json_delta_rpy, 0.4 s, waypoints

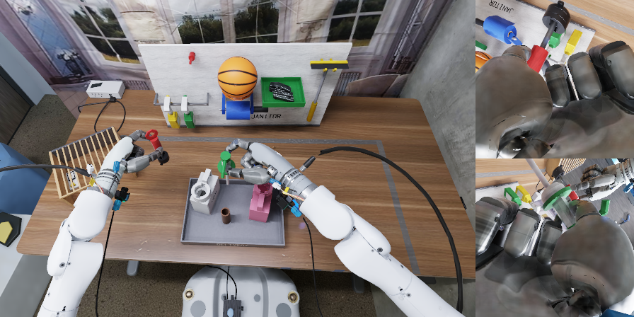R 482 43 292, 3 87 -50, -100 5 2, 14, tips -52 -148 232, -53 -175 235, -27 -138 139, -6 -140 136, 14 -147 129. L 573 244 231, 49 -62 -62, 77 63 -3, 20, tips -58 141 236, -58 171 237, -27 136 142, -7 138 139, 12 145 130. Camera 152 3 853, 52 1 -85, 2 -100 -1

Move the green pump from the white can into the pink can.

{"right": {"position": {"x": 18.6, "y": -107.5, "z": -20.2}, "rotation": {"roll": -0.6, "pitch": 1.5, "yaw": -0.7}, "grip": 0.00}, "left": {"rotation": {"roll": 0.0, "pitch": 0.0, "yaw": -0.1}, "grip": 0.00}}
